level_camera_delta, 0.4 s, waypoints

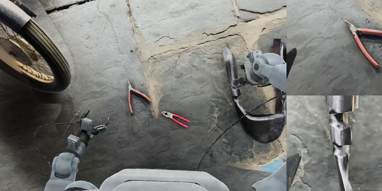R 380 1132 286, -1 100 -1, 99 1 13, 92. L -319 1078 154, 26 57 78, 95 0 -32, 101. Camera 1310, -9 97 21, 100 10 0

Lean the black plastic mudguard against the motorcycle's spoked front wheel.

R502651490499500500496
